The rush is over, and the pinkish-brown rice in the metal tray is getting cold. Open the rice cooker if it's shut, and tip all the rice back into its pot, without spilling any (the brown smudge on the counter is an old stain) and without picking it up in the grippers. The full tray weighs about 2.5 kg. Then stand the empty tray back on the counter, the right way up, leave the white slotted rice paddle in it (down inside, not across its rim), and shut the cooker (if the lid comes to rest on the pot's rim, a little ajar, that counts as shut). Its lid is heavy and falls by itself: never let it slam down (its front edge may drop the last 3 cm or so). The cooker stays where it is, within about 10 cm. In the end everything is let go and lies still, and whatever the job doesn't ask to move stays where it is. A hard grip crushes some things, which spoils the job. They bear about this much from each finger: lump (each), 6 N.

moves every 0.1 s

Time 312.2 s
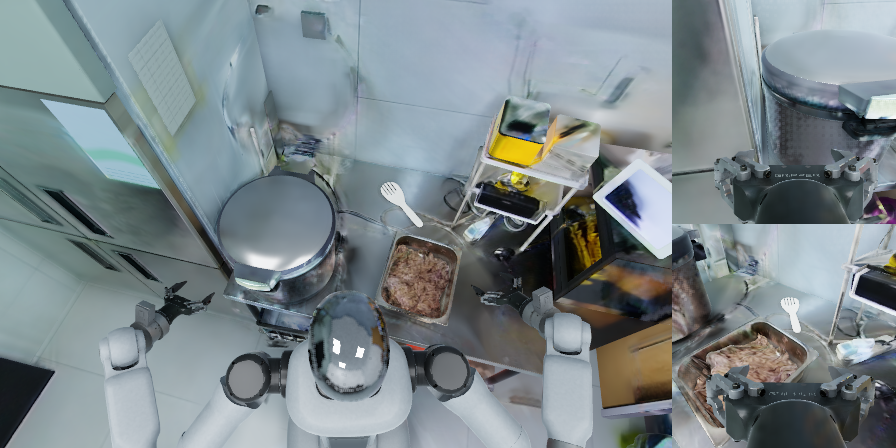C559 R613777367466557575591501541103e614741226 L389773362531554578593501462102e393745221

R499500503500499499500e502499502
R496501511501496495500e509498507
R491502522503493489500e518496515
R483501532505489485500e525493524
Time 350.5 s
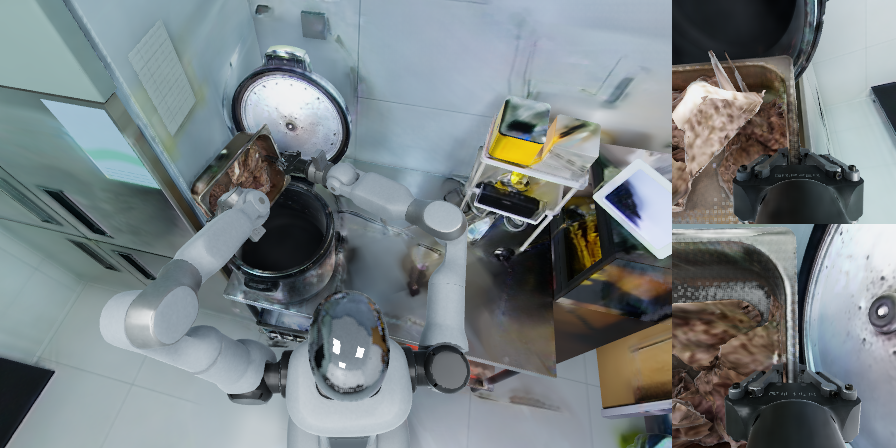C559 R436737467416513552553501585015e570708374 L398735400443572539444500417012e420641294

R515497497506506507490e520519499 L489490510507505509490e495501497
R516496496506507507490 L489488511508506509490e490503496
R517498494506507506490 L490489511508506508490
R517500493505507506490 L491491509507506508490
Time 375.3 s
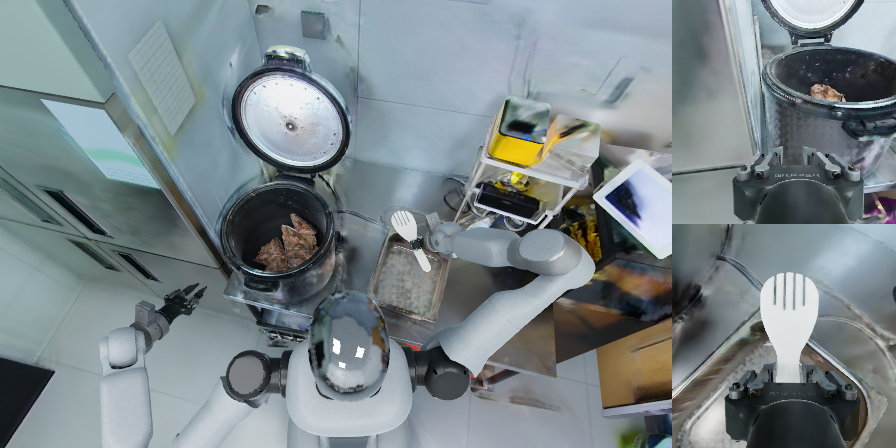C559 R568808413486589544595499533035e614674332 L389773362532555578593500462028e392732219

R495500462500503500490
R495500462500503500490
R494501462e514501478
R495502462500502501490e514503478
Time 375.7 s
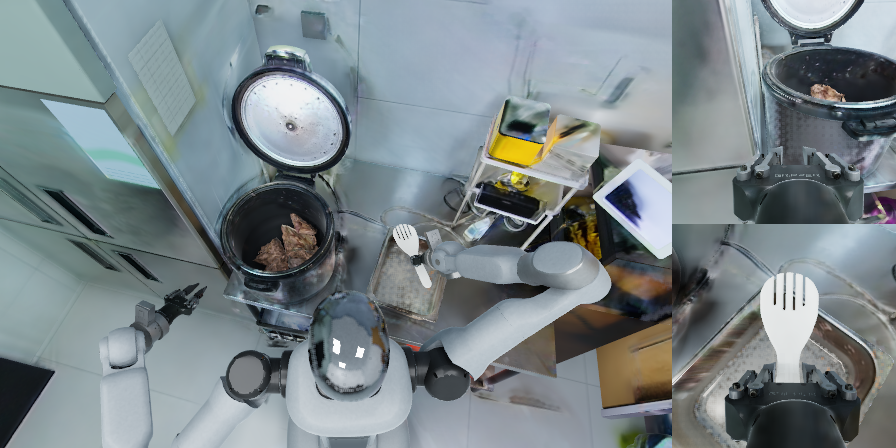C559 R568809398488589544596499529035e618674324 L389773362532555578593500462028e392732219

R495505463500504501490
R495509464500504501490
R495511465500504501490
R497521479
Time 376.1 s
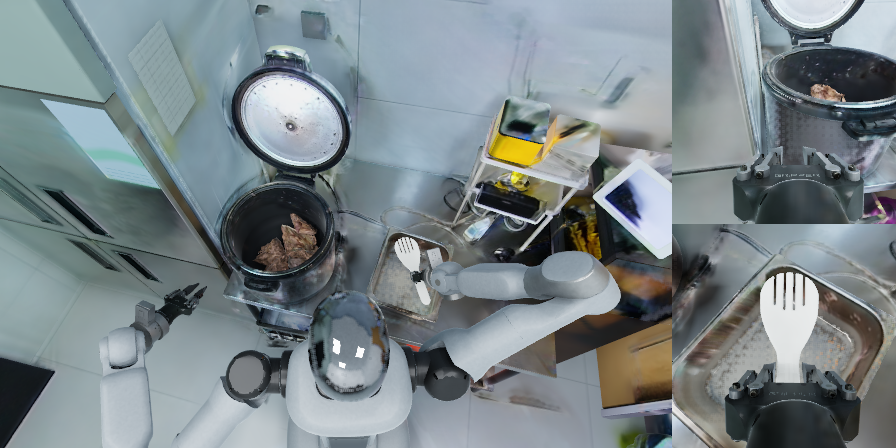C559 R567813386490588546597499524035e622676321 L389773362532555578593500462028e392732219

R497532492
R499528498
R500528499
R499529501
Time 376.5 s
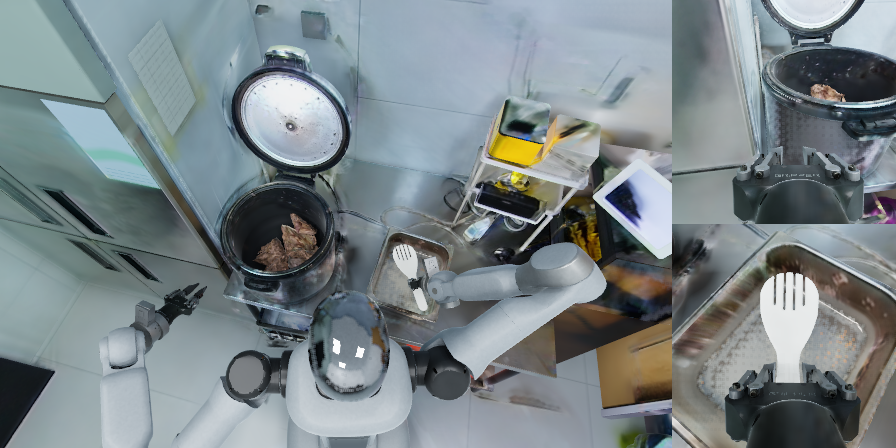C559 R566825384490588545597499523035e622684330 L389773362532555578593500462028e392732219

R500527499
R499521501
R500518502
R500515501
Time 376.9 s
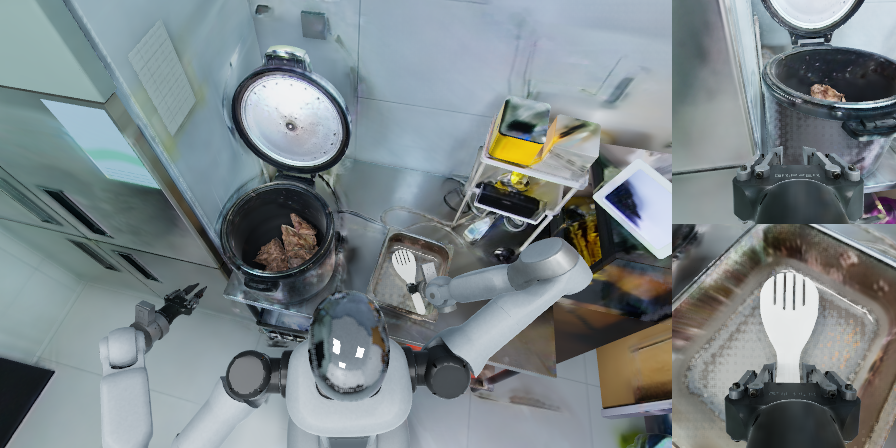C559 R566834384490589545597500523035e622691336 L389773362532555578593500462028e392732219

R500512501
R499509502e502511504
R499506502e502508502
R499505502
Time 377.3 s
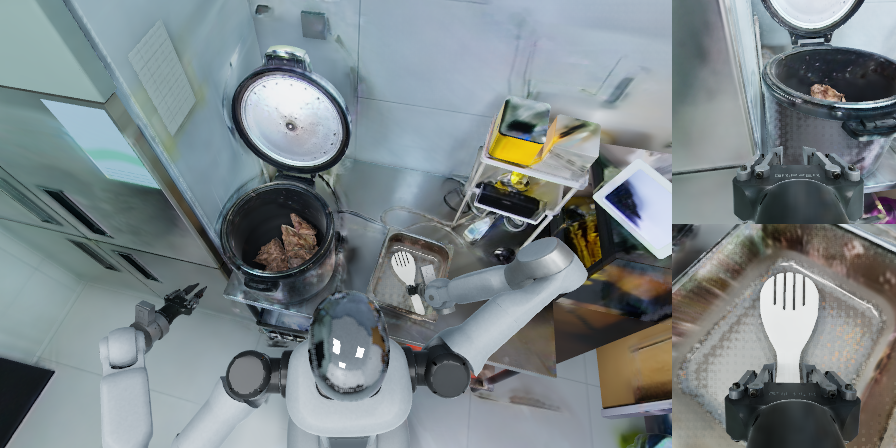C559 R566837384490589545597500523035e622695339 L389773362532555578593500462028e392732219

R499504502
R500504502
R499504502
R499504502
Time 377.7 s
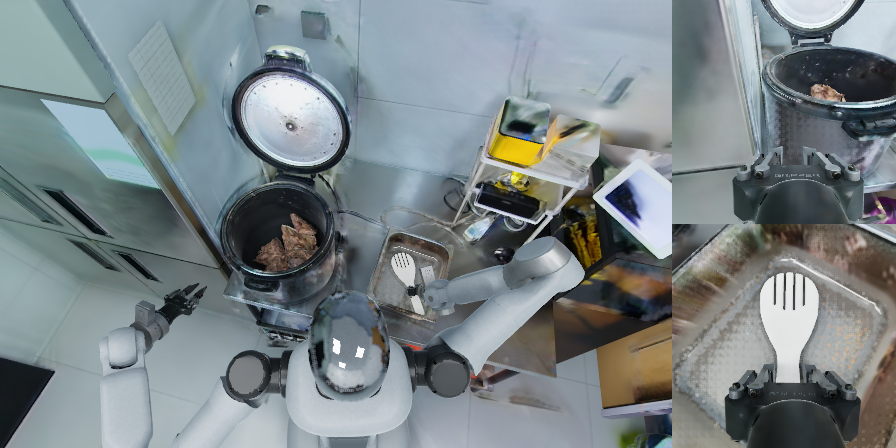C559 R566840384490589545597500523035e622696340 L389773362532555578593500462028e392732219

R499503502
R500501502
R499500502
R499499503
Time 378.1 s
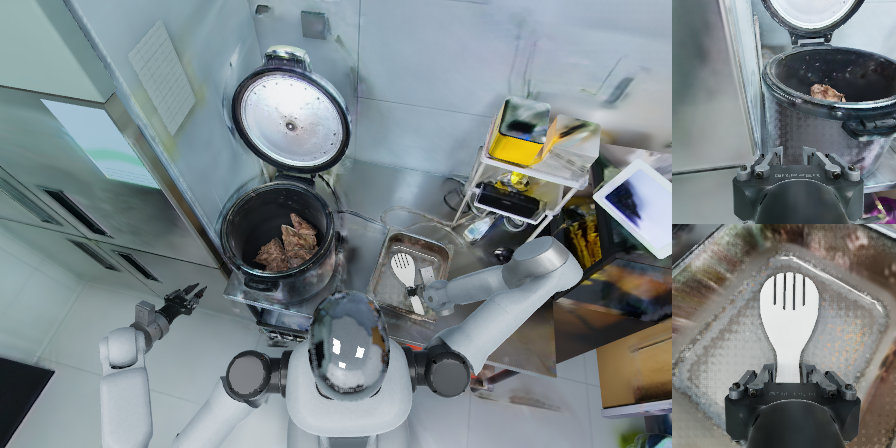C559 R567840384490589545597500523035e622697340 L389773362532555578593500462028e392732219

R499499502
R499498502
R499498502
R499499502
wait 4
R500500500500500500517
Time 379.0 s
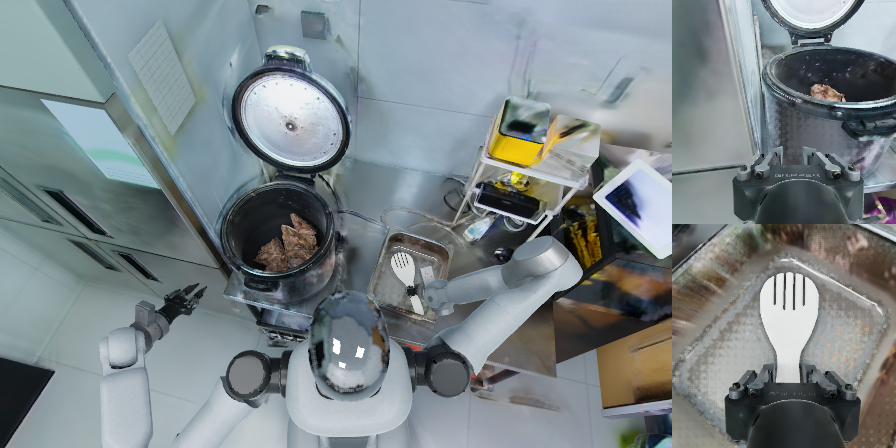C559 R566840384490589545597499523035e621697341 L389773362532555578593500462028e392732219

R500500500500500500517
R500500500500500500515
R500500500500500500505
hold
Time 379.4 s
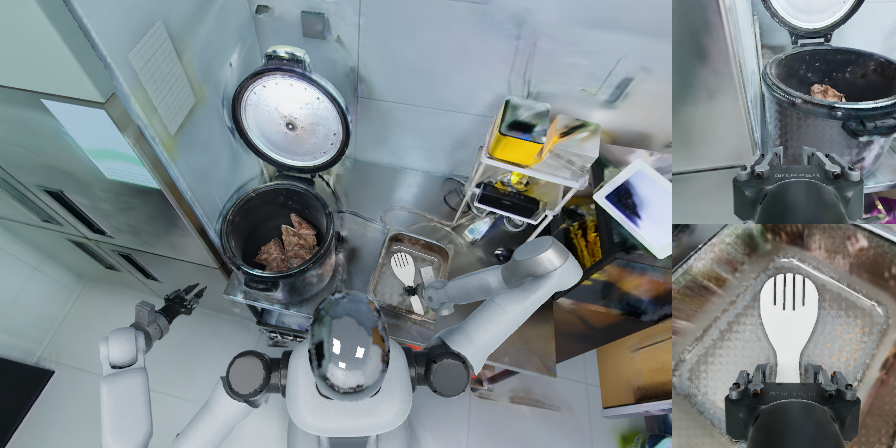C559 R566840384490589545597500523050e622696340 L389773362532555578593500462028e392732219

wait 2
R500485500
R500470500
R500455500
R499448499
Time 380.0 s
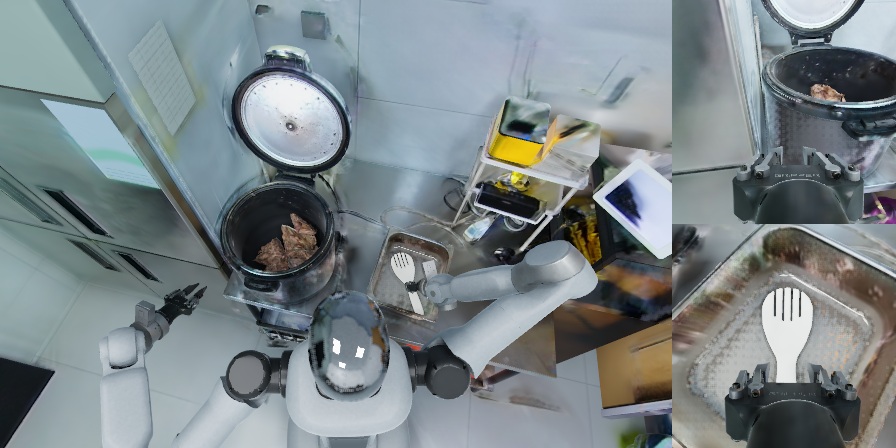C559 R567827384490589545597499523050e622688333 L389773362532555578593500462028e392732219

R497456502503504494500
R496468505506508487500
R485469507507507485500
R480464510507506485500e464490538
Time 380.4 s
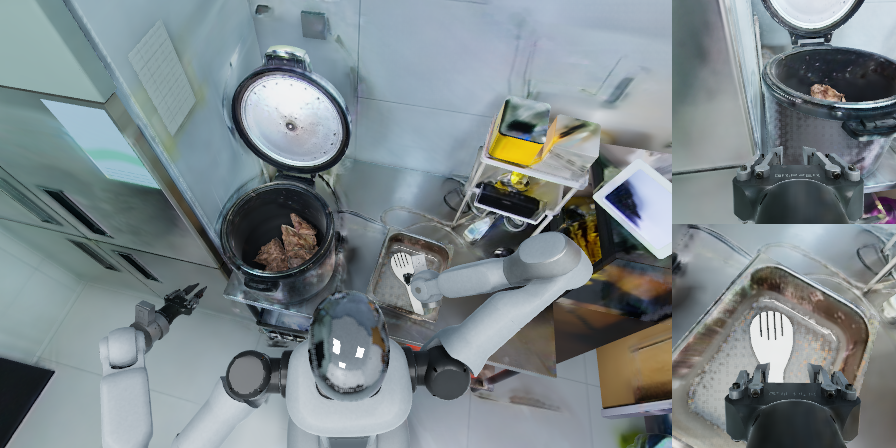C559 R566812388513584552597479509050e614679336 L389773362532555578593500462028e392732219

R473459517507504489500e465487529
R470457522507502492500
R471455527507499494500
R472453529506498496500
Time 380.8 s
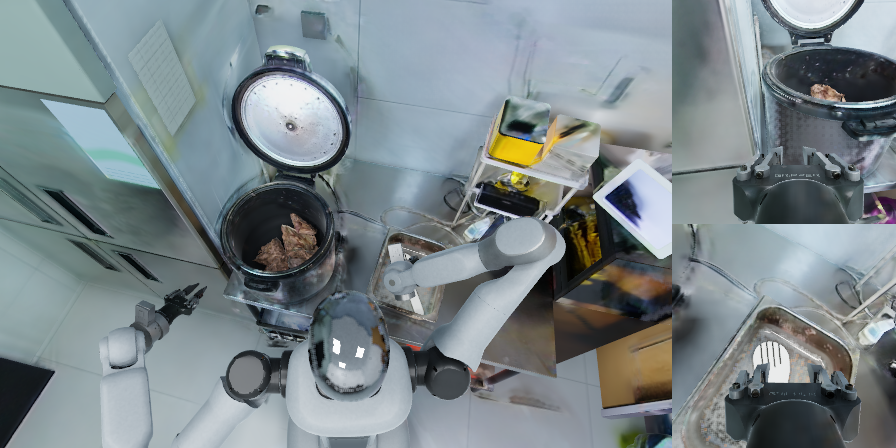C559 R556795395524577559595468504050e602673343 L389773362532555578593500462028e392732219

R473453529506497497500e495492496
R473453529506496499500e500496496
R473456527505496501500
R475453528506496501500
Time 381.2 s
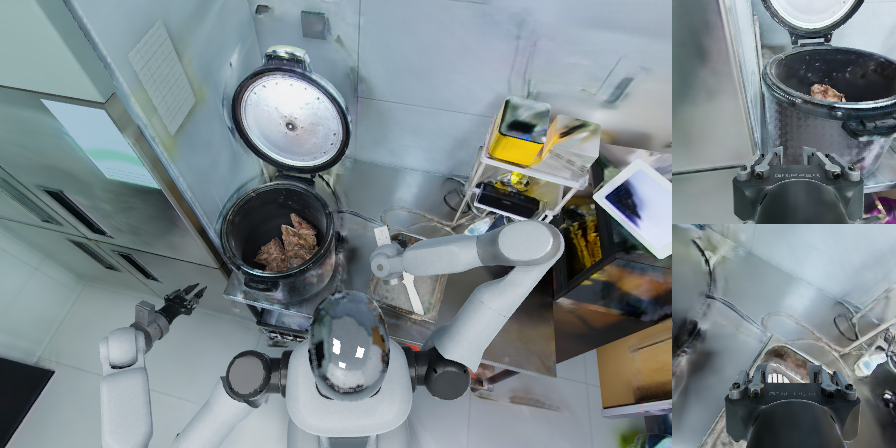C559 R545777406522573565594466507050e600669341 L389773362532555578593500462028e392732219

R475452528505495502505
R475453527505495502505e507499493
R475452528505495503508e510503495
R475455527504494504506
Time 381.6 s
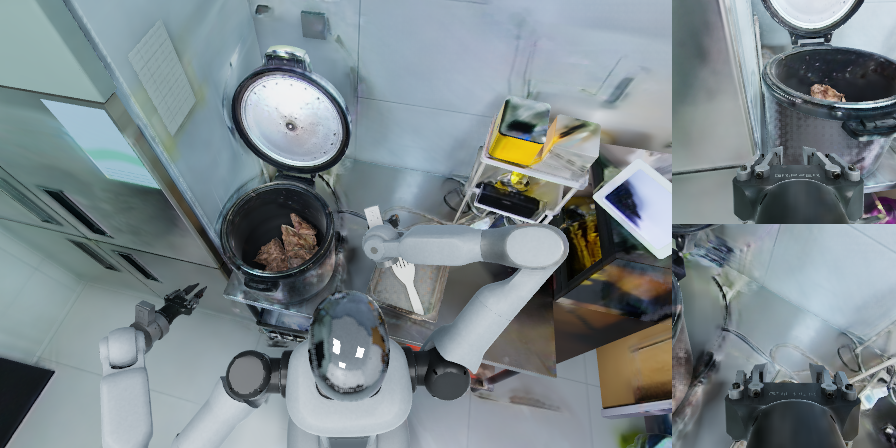C559 R535759416514569571594468513057e601668338 L389773362532555578593500462028e392732219

R476453527505493505508
R477452527505493505505
R478452526505493505507e508505497
R478452527505493506505e508506500
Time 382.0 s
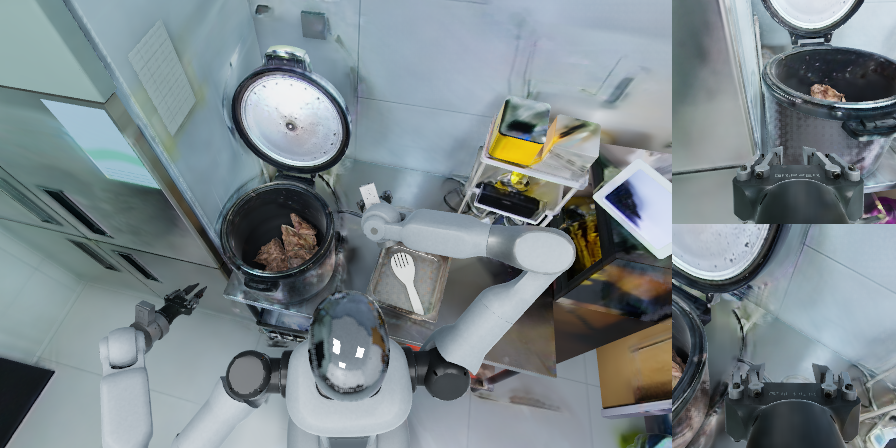C559 R525740426502565576594473521065e603667336 L389773362532555578593500462028e392732219

R477454526504492507507
R478454527504492506505
R479453528505493506507
R479453528505493507505
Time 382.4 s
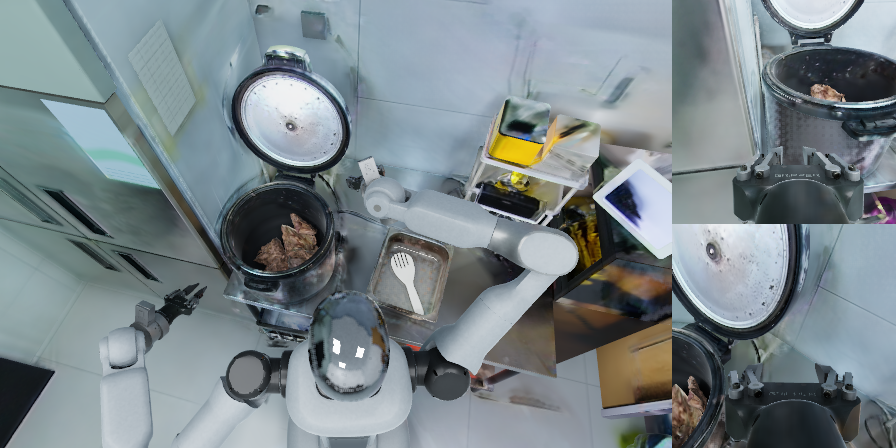C559 R515722436487560579593479531072e604668336 L389773362532555578593500462028e392732219

R479454527504492507507
R480455527504492507505
R480455528505492508507e491494501
R480456529505492508505e488491501
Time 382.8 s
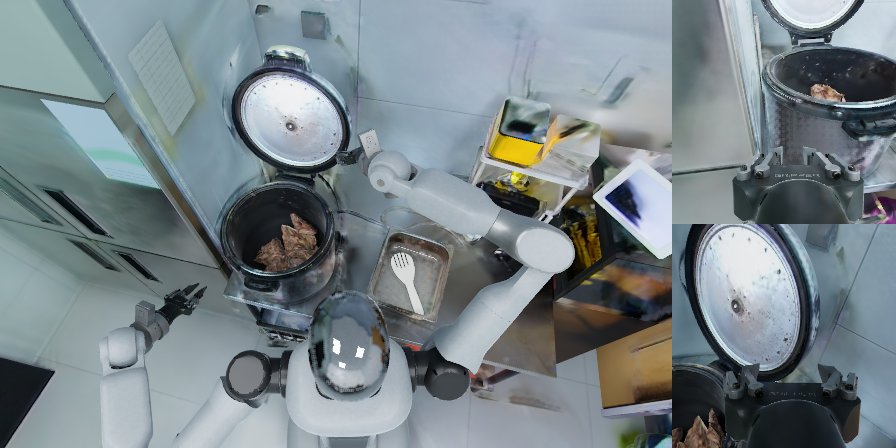C559 R505704447470552580590487542079e602668338 L389773362532555578593500462028e392732219

R482455531506492507508
R482456531506492508506
R480459532505492509500
R479459533505492510500e481495510
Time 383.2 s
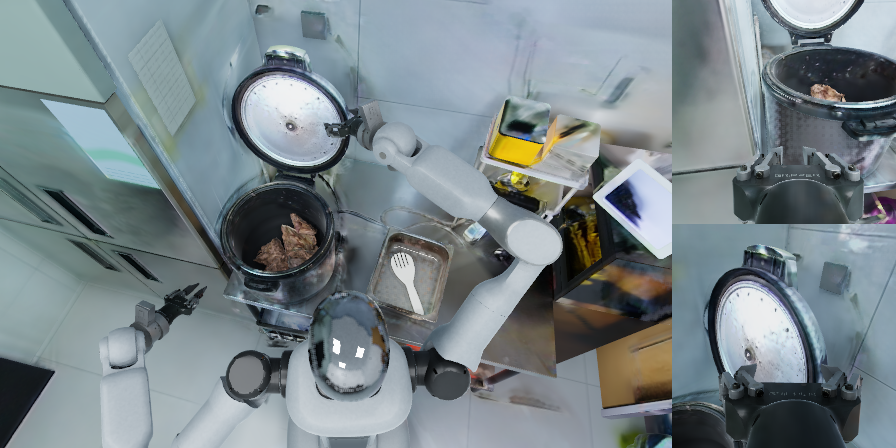C559 R495686459454541579585494553085e597668342 L389773362532555578593500462028e392732219

R479460534506492511500e478495511
R483460537507493511500
R481465539507493513500
R478469540507493514500
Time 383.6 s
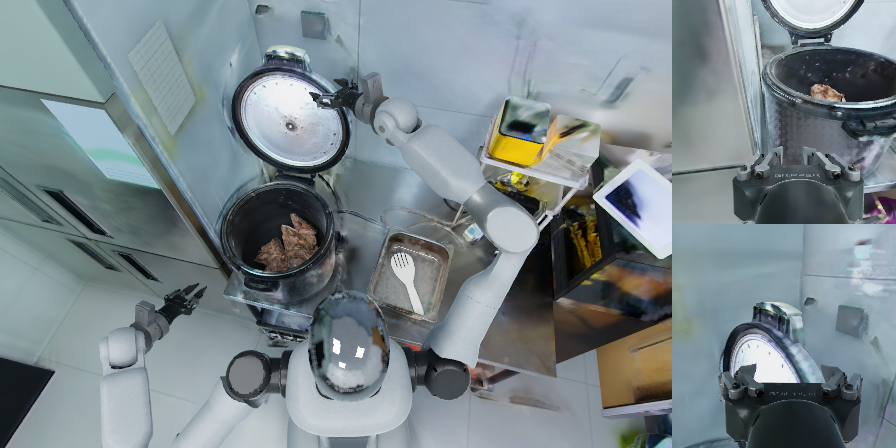C559 R485670472439524575578502563085e589669348 L389773362532555578593500462028e392732219

R483481529505495511500
R491492519503497508500
R495496511502498506500
R496498509501499504500
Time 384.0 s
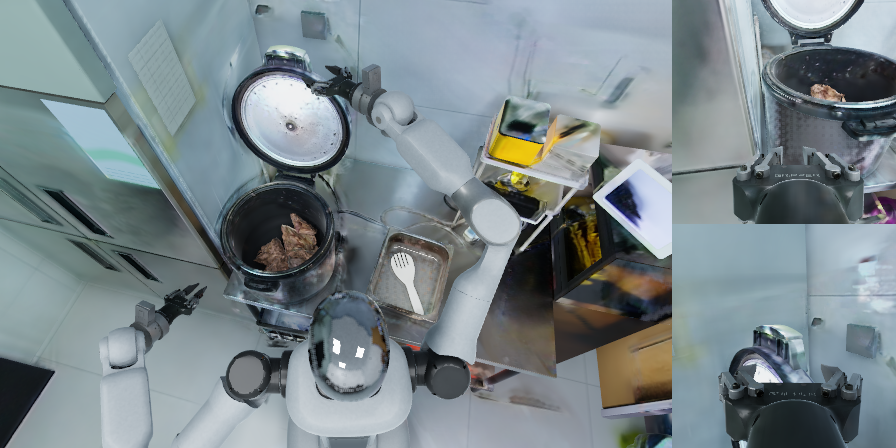C559 R480666480433513573574508566085e584674355 L389773362532555578593500462028e392732219

R495499506501499503500
R496498505501499503500
R497500504501499503500
R497499504
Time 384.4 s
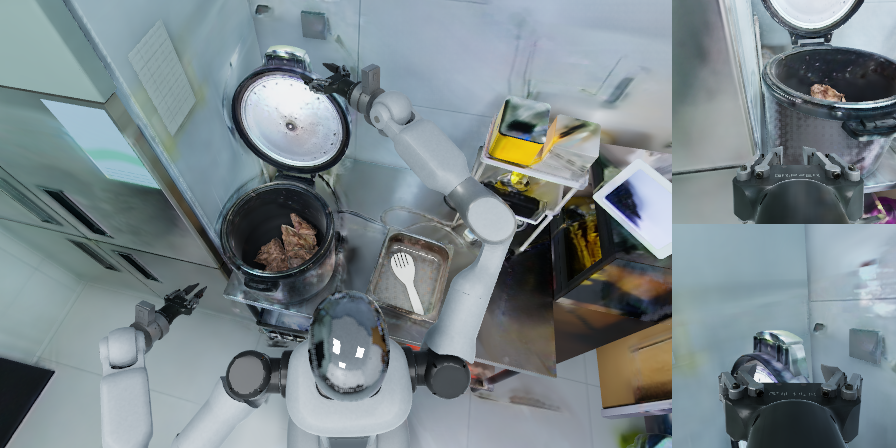C559 R479665481432509573573510567085e583675356 L389773362532555578593500462028e392732219

R497500504501499502500
R497499504501498503500
R499501504
R500501502
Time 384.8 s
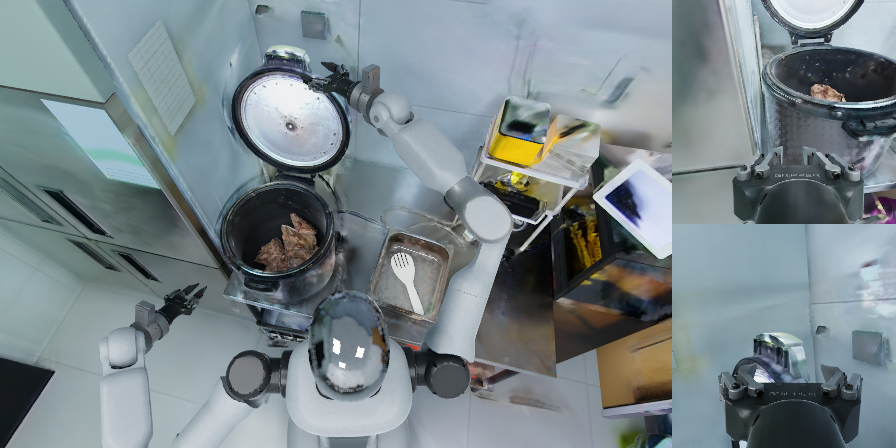C559 R478665483431507572572511568085e582677358 L389773362532555578593500462028e392732219

hold
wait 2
R492501509
R485502516
R488503513
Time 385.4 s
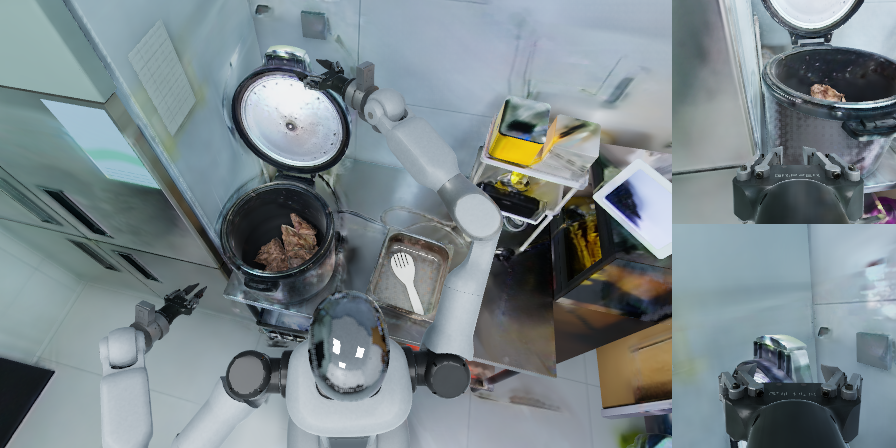C559 R474665486430506571572511569085e577678360 L389773362532555578593500462028e392732219

R492502511
R493501512
R491503511
R493503510
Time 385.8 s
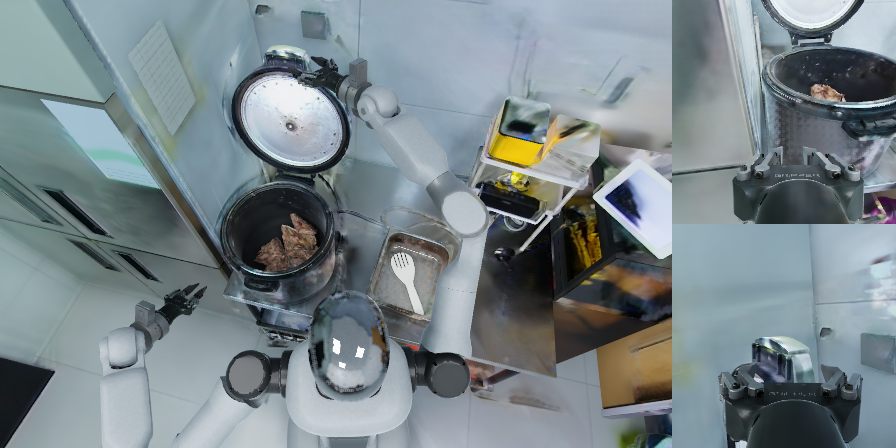C559 R470665490430506571572511569085e571679363 L389773362532555578593500462028e392732219

R496502508
R497503506e494508506
R498503505e495508506
R498501505
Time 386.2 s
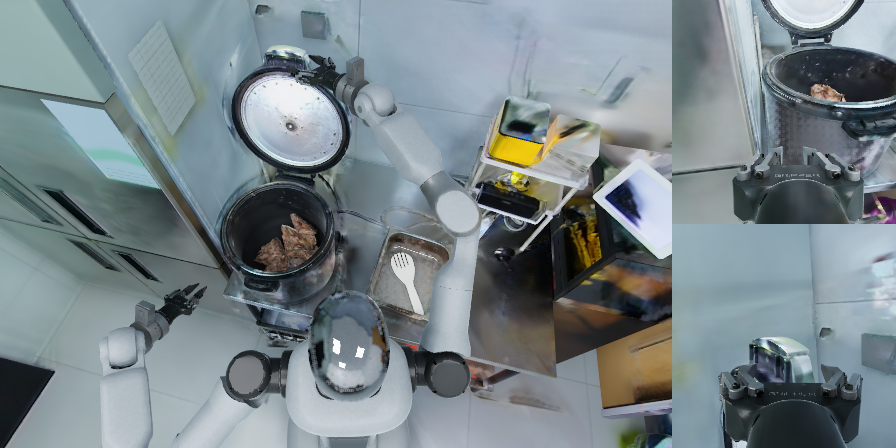C559 R468666492431506572572511569085e568681365 L389773362532555578593500462028e392732219

R497501505
R497501504
R497502504
R499502502500500500494
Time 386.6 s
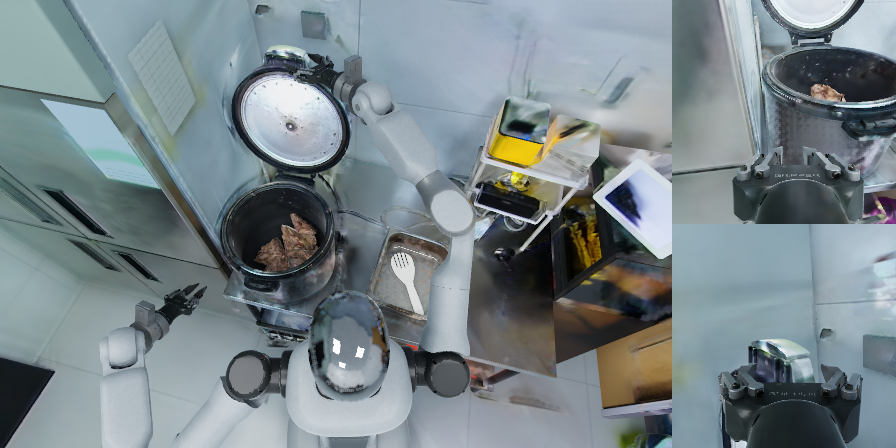C559 R467665493430506572572511569085e565682365 L389773362532555578593500462028e392732219

R500502501500500500494
R501501501499501500488
R501501501499501500488
R500501500500500499488
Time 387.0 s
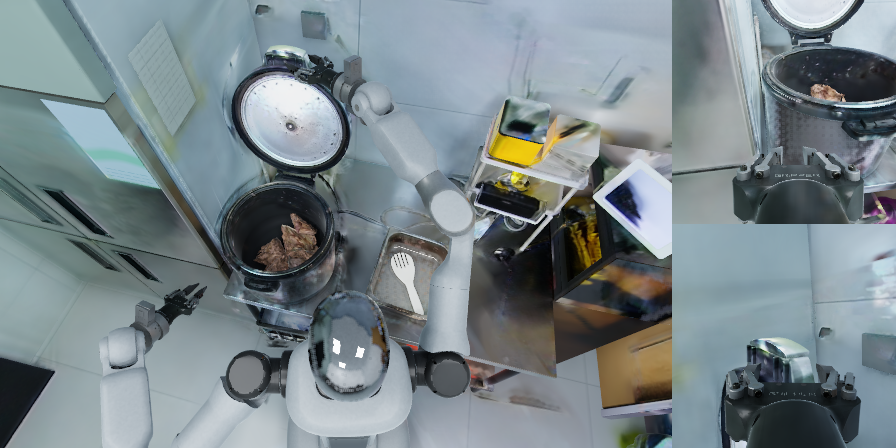C559 R467666493431507572572511568072e565682365 L389773362532555578593500462028e392732219

R500500500500500499488
R501500500500500500488
R501500500500500500488
R501501500500500500488
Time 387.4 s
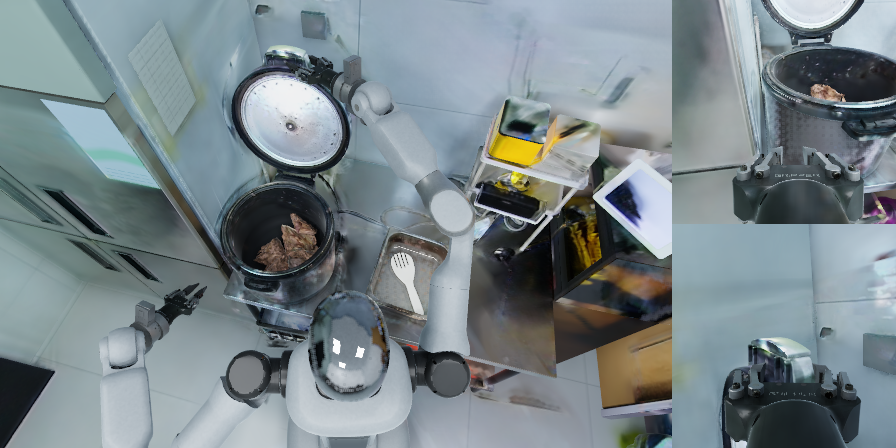C559 R467666493431507572572511569061e565682365 L389773362532555578593500462028e392732219

R501500501500500500488
R501500501500500500494
R501500501500500500494
R501500501500500500494
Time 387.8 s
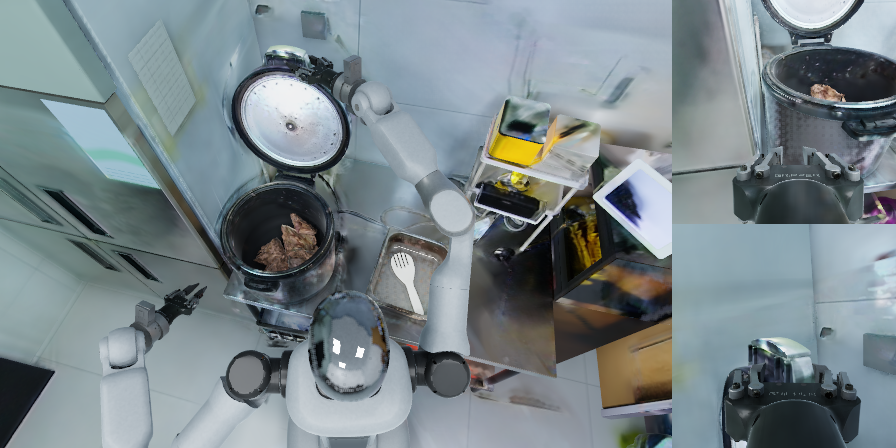C559 R467666493430507572572511569061e566682365 L389773362532555578593500462028e392732219

R501500500500500500504
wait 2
R499499493502499500500
R497497486504498499500
R493496475506495498500
R490494467508494498500
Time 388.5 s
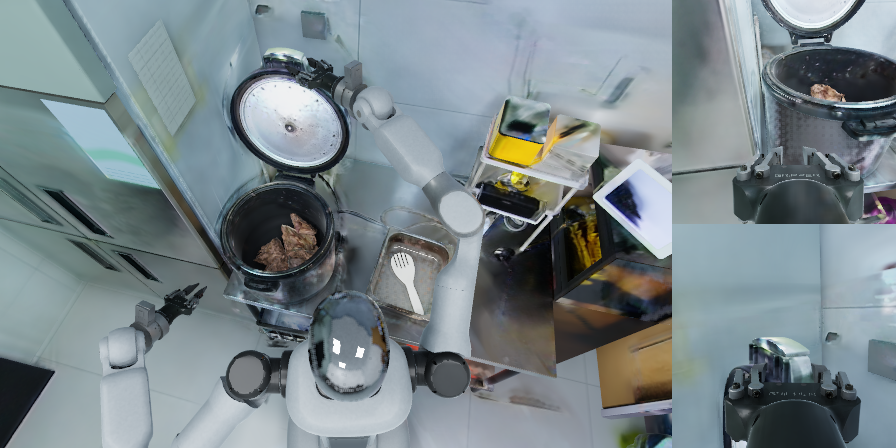C559 R466665488428503570570505572057e571681364 L389773362532555578593500462028e392732219

R488495461509493498504
R485497458509492498504e526500492
R500500500500500500500
R500500500500500500504
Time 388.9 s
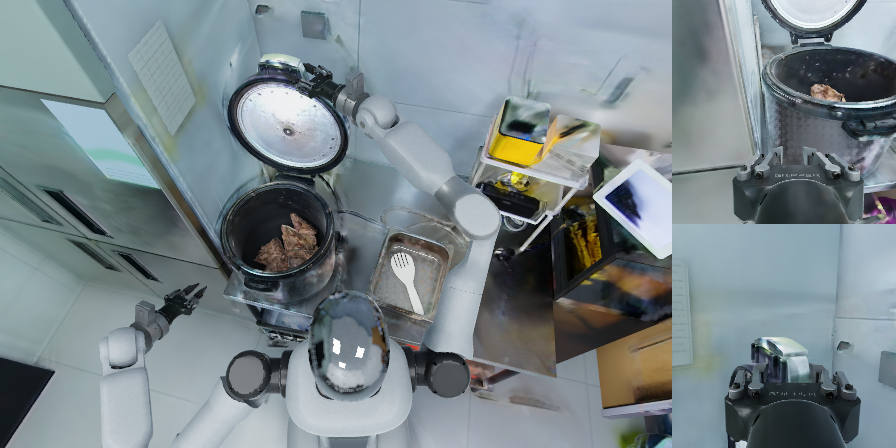C559 R466663480426499567567499574054e578680362 L389773362532555578593500462028e392732219

R499499496
R496500492
R497500497
R498500498
R498500498
R493500492500498500500
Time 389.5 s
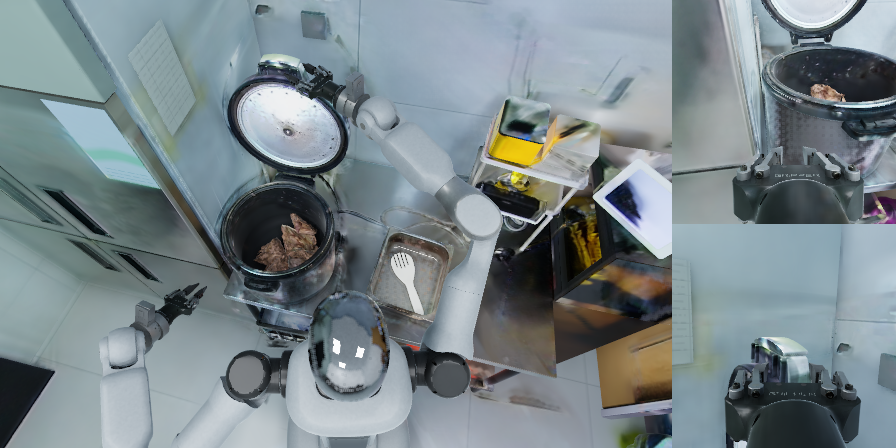C559 R465663479425498566566497575054e579680361 L389773362532555578593500462028e392732219

R488500487500496500500
R486500478502495499500
R484499469505493498500
R482501461508492497500
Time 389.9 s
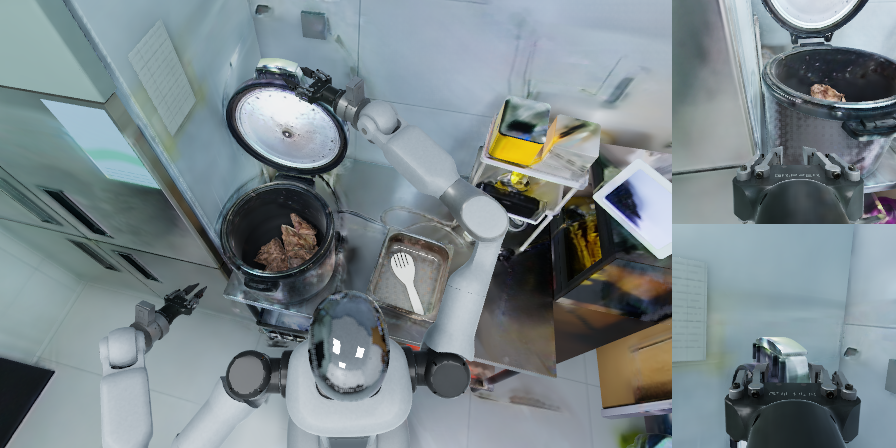C559 R464663473422496563563492577052e582680360 L389773362532555578593500462028e392732219

R481502457509492497504
R482502465505493498500
R483504465505494497500e511502496
R483506461508493497504e513503496
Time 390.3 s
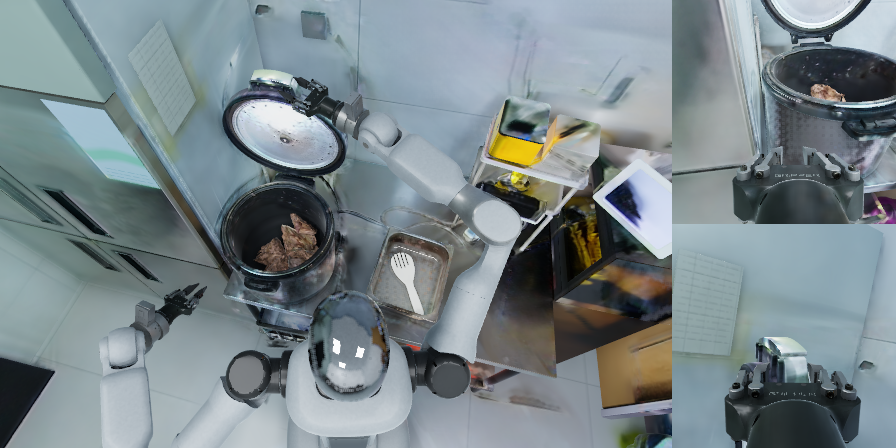C559 R461663461418492557557482580051e588679357 L389773362532555578593500462028e392732219

R482506458508492497500
R483509459507493496500
R484510459508493496500
R485510461507494496504
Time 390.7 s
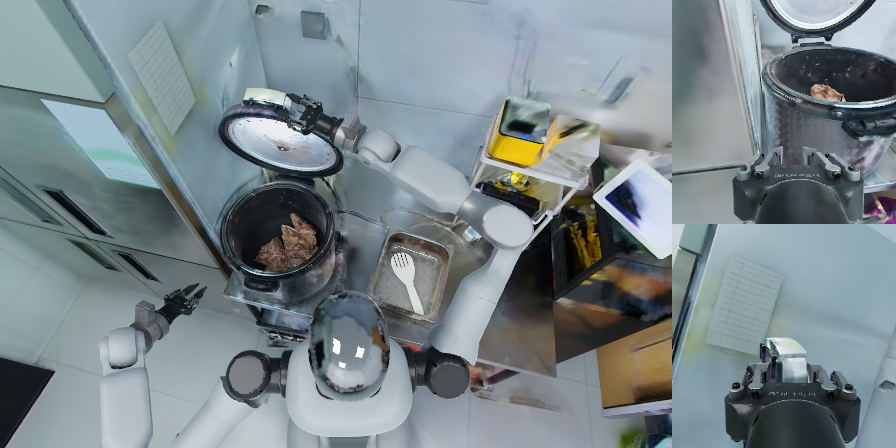C559 R456665446413490549550470581049e593679354 L389773362532555578593500462028e392732219

R487512463507494496500
R487513462508494495500
R489513466507495496500
R490514467507495496504
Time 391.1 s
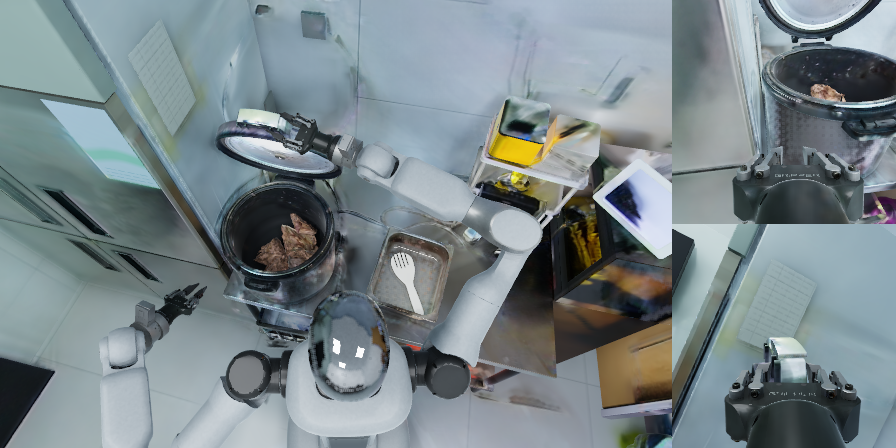C559 R452669432410490541542458581046e596678352 L389773362532555578593500462028e392732219

R491516467508495495500
R492515469507496495500
R493516470507498497504e507502497
R493517470508499498500e507503497
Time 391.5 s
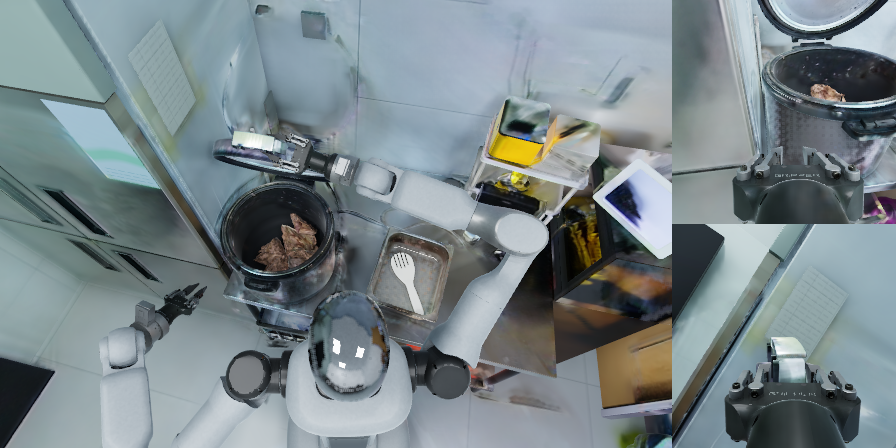C559 R449675419407490536535446576044e598677350 L389773362532555578593500462028e392732219

R494517472508499498500
R494518473508500498500
R494519472508500498500
R494519474507500498500
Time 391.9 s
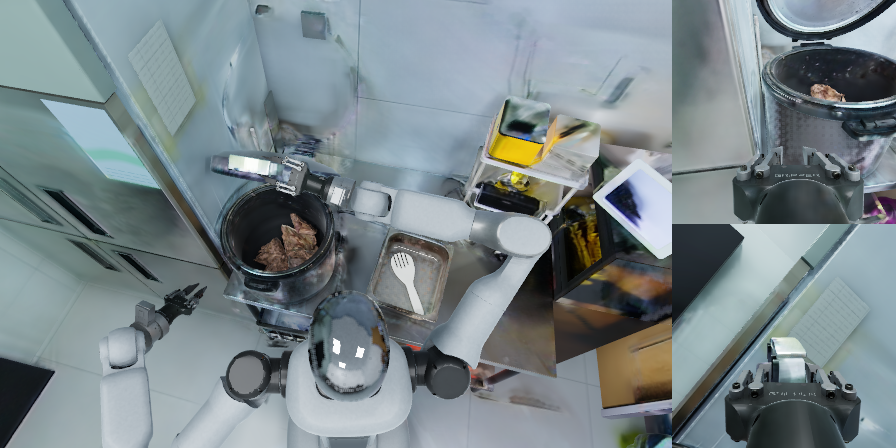C559 R446683407406489534533436569044e599677349 L389773362532555578593500462028e392732219

R495520475507500498500
R495521475508500498500
R495521476508500498500
R495522478508501498504
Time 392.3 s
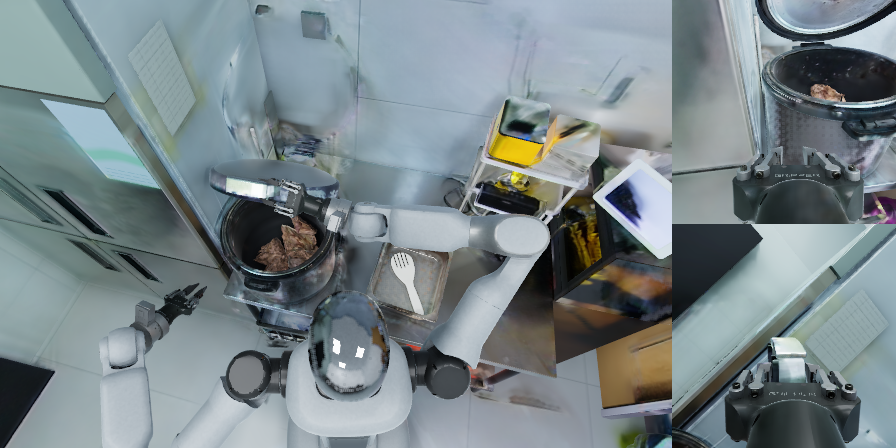C559 R444692396406488531530427561044e598676349 L389773362532555578593500462028e392732219

R495523478508501498500
R496522479508500498500e495504506
R496523480508500499500e494505508
R496524481508501499500
